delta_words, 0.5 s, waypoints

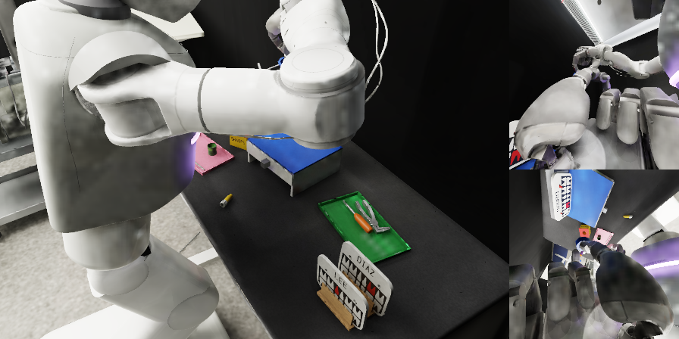R 77 409 936, 21 92 33, 22 28 -93, 9, tips -45 -85 192, -43 -100 192, -30 -74 98, -9 -79 96, 11 -86 85. L -71 483 925, 28 -93 -25, 22 32 -92, 16, tips -47 82 193, -47 108 195, -25 80 101, -5 81 94, 14 86 83. Camera 819, 0 63 77, 100 0 0

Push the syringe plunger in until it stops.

R right 10 down 20 away 8 tipaway 0 close 1r500500500 L right 0 tipaway 0 close 16t500500500
